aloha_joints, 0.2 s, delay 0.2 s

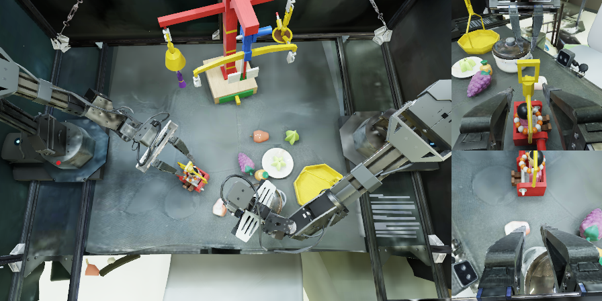R joints 38 20 12 -55 55 104, -175 -17 109, 38 60 -71, 84 -54 0, 17. L joints 8 0 63 50 -57 -22, -88 101 132, -54 -80 -26, -83 55 2, 36. Camera -257 -3 828, 29 0 -96, -2 -100 0
[0.143, 0.008, 1.102, 0.876, -0.987, -0.379, 0.56, 0.656, 0.345, 0.208, -0.958, 0.961, 1.812, 0.27]

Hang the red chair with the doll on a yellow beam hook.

[0.104, 0.034, 1.082, 0.838, -0.977, -0.357, 0.57, 0.656, 0.345, 0.208, -0.958, 0.961, 1.812, 0.26]
